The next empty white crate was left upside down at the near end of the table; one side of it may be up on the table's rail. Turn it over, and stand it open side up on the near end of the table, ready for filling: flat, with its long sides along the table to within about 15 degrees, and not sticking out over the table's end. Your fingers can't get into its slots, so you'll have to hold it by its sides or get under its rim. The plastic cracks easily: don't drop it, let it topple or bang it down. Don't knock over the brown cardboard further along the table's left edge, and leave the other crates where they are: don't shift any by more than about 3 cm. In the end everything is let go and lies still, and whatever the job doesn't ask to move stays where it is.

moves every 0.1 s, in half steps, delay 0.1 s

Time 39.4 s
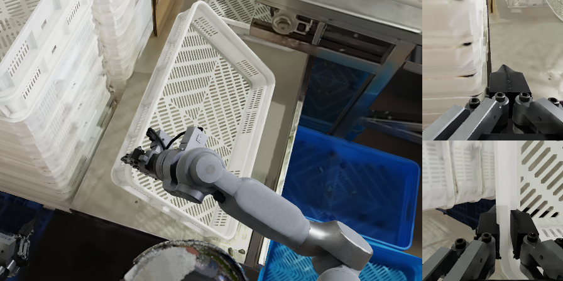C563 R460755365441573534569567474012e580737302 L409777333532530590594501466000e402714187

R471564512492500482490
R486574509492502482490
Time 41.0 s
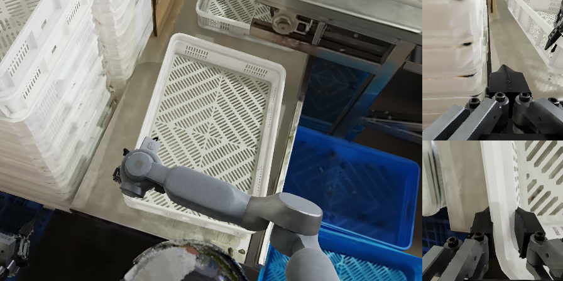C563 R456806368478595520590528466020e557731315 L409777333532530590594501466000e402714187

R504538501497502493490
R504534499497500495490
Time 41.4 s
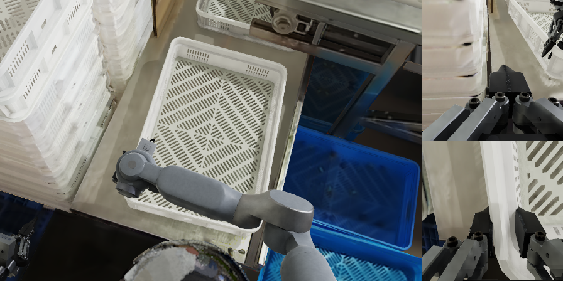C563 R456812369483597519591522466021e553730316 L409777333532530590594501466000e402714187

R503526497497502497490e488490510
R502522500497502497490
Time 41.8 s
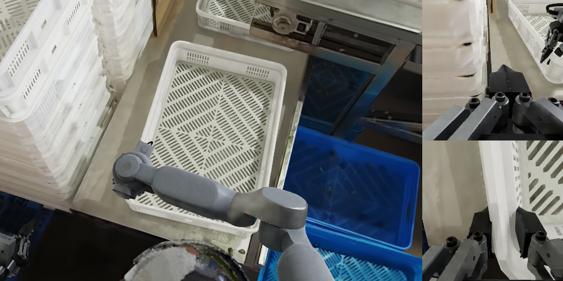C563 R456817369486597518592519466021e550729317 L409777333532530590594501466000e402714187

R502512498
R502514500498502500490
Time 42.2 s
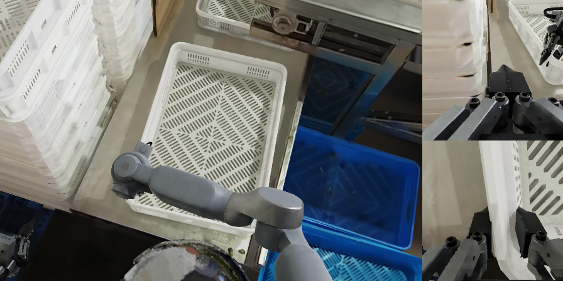C563 R456819369487598517592518466022e548728318 L409777333532530590594501466000e402714187

R500512498
R501510496
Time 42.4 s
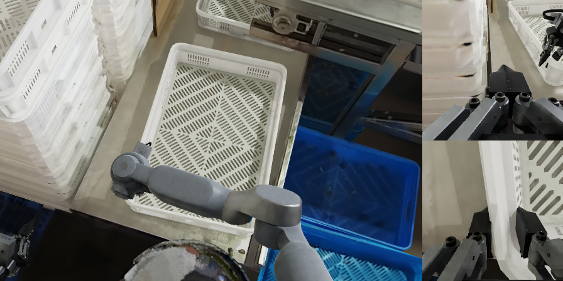C563 R456819369488598518592518466022e548727318 L409777333532530590594501466000e402714187

R503510495
R503510495e499496504
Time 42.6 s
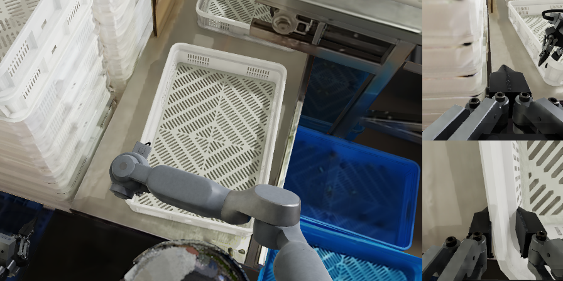C563 R456819369488598518592518466022e547727318 L409777333532530590594501466000e402714187

R503510495e499496504
R503510495
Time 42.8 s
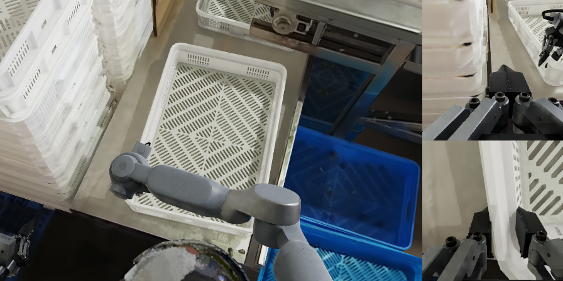C563 R456819369488598518592518466022e547727319 L409777333532530590594501466000e402714187

R503510495
R503508495
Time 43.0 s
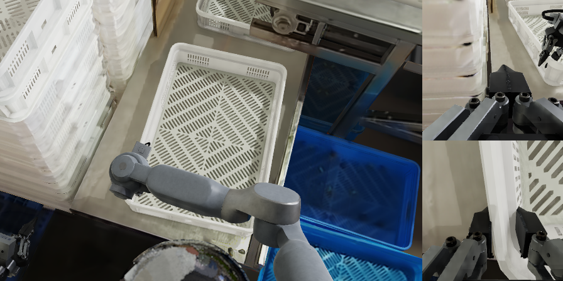C563 R456819369488598518592518466022e547726319 L409777333532530590594501466000e402714187

R503510495
R503510495
R503510495
R505510495
R505510495
R503508495
R503508495
R503510495
R503510495
R503510495
R505510495
R505508495498500500514
R503506495498500500512
R506488489498500500525
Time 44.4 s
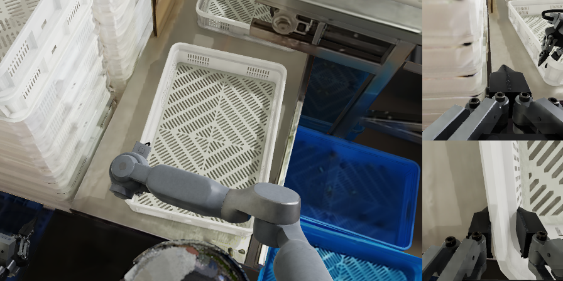C563 R456820369488598518592518466030e548726319 L409777333532530590594501466000e402714187

R509466488498500500518
R511434486498502502516
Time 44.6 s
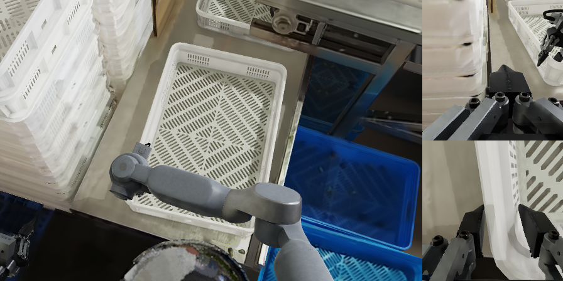C563 R457817368489598517592517466044e549726320 L409777333532530590594501466000e402714187

R512412484500502502508
R523404478502500511507
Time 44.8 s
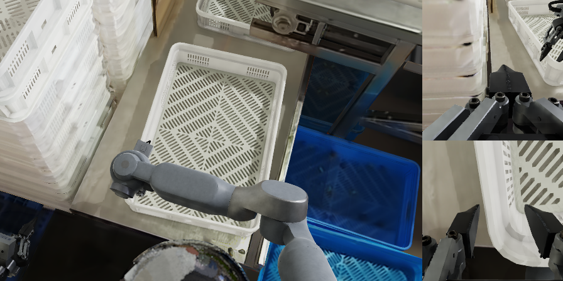C563 R459809367489598517592516465050e554725321 L409777333532530590594501466000e402714187

R533406472504498517500
R555412471507500526500e637486489
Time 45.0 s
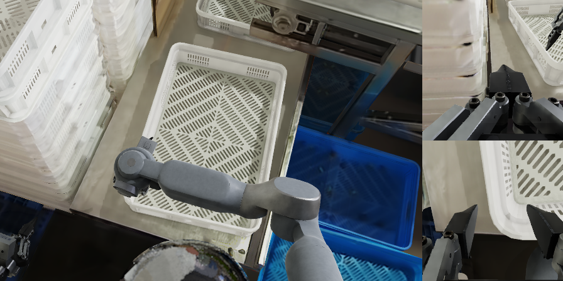C563 R463800365484597519591522465054e563723321 L409777333532530590594501466000e402714187

R559410464509498535500e656488468
R567416465510498537500
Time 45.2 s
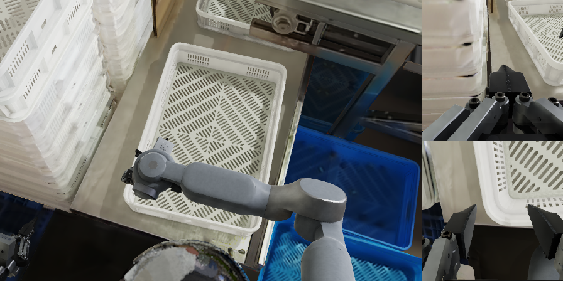C563 R469791362472594522588534466054e578722318 L409777333532530590594501466000e402714187

R564420461509498535500
R546442465505498526505
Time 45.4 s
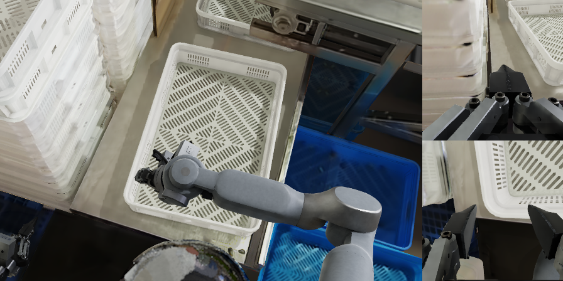C563 R476784360461589525583546468054e592721313 L409777333532530590594501466000e402714187

R530458474502498517505
R512482484500500508500
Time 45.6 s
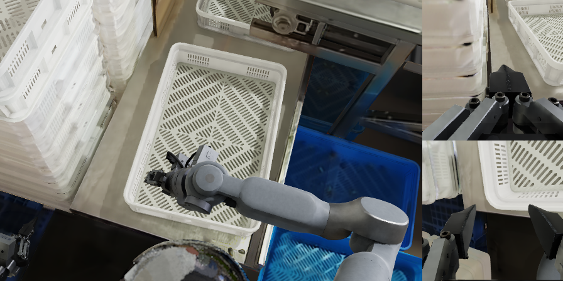C563 R479779357455585526580551469058e599720309 L409777333532530590594501466000e402714187

R506496491
R501500496
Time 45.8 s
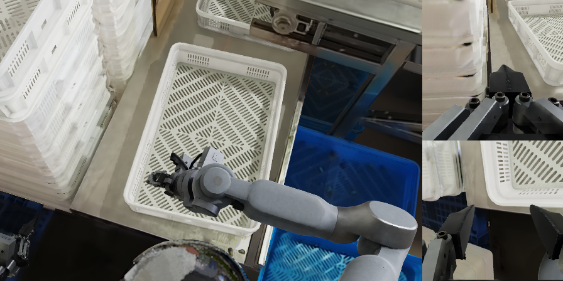C563 R480779357455585526580552469058e601719308 L409777333532530590594501466000e402714187

hold
hold
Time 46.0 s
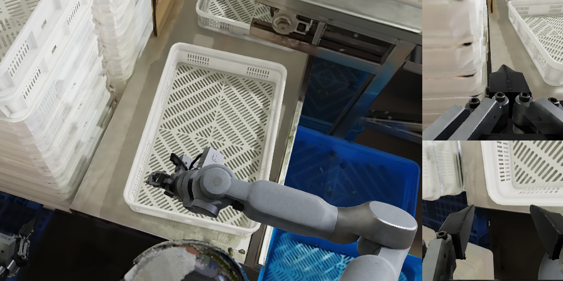C563 R480778357454585526579552469059e601719308 L409777333532530590594501466000e402714187

hold
R503502497
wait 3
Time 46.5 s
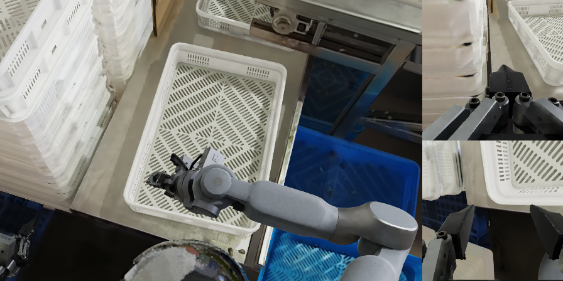C563 R480779356454585526579552469059e601719308 L409777333532530590594501466000e402714187

hold
hold
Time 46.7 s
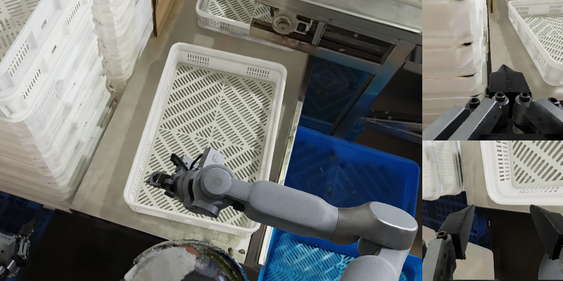C563 R480779356454585526579552469059e601719308 L409777333532530590594501466000e402714187

hold
hold
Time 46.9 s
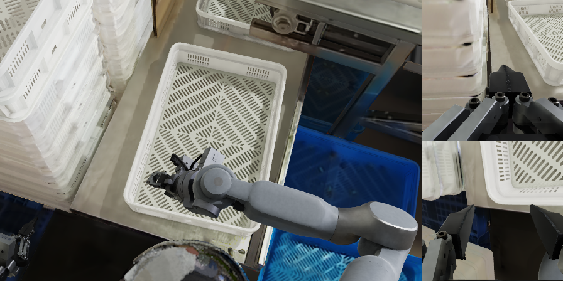C563 R480779356454585526579552469058e601719307 L409777333532530590594501466000e402714187

hold
hold
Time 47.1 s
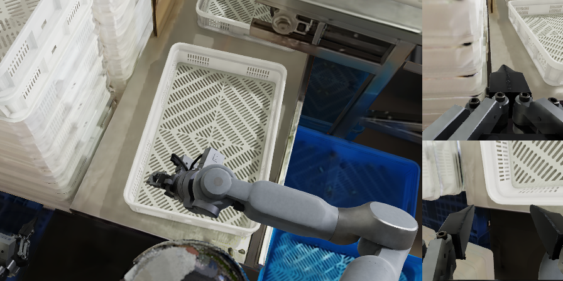C563 R480779356454585526579552469058e601719307 L409777333532530590594501466000e402714187

hold
hold
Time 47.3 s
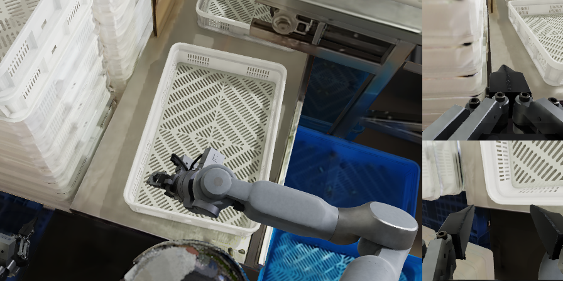C563 R480779356454585526579552469059e601719307 L409777333532530590594501466000e402714187

hold
hold
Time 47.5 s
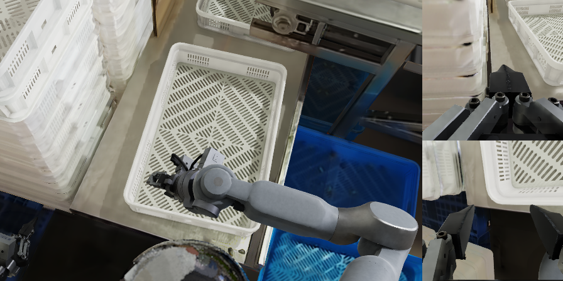C563 R480779356454585526579552469058e601719307 L409777333532530590594501466000e402714187

done
